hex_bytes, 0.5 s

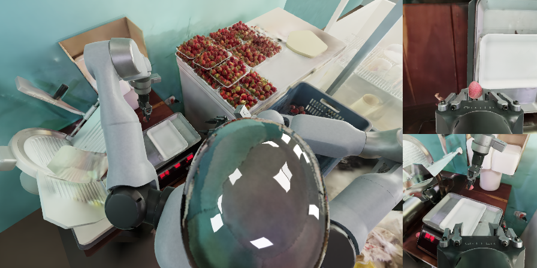R 10 702 443, -72 59 37, 46 1 89, 52. L -290 840 582, -11 97 -21, 60 -11 -79, 27. Camera 1045, 0 87 50, 100 0 0

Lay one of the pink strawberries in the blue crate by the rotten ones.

8AF659C098317F27D87E3954DF16F141EB0B482BF0
